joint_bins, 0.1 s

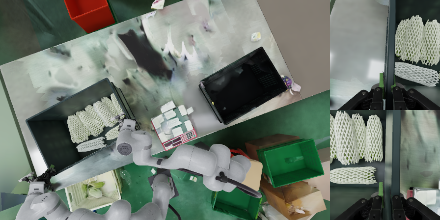R joints 28 29 25 -80 -33 120 53, 570 265 319, 41 4 -91, 15 -99 3, 13. L joints 56 22 2 -90 -38 128 67, 478 852 323, 59 4 -81, 18 -98 8, 12. Camera 493 22 1355, 6 -2 -100, -37 -93 -1

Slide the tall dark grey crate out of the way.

127 130 128 130 127 130 125 0 127 126 128 125 130 129 126 0
